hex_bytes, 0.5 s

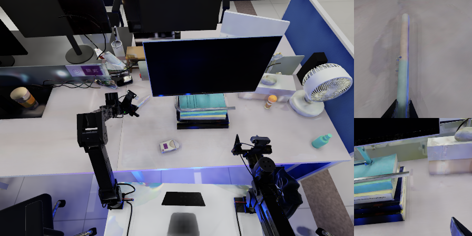R 316 794 382, -4 12 99, 99 13 2, 88. L -243 924 640, 47 67 58, 78 -1 -62, 10. Camera 957, -1 85 52, 100 1 0

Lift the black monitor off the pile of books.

8008008008008008000008157C7821676806946FEC
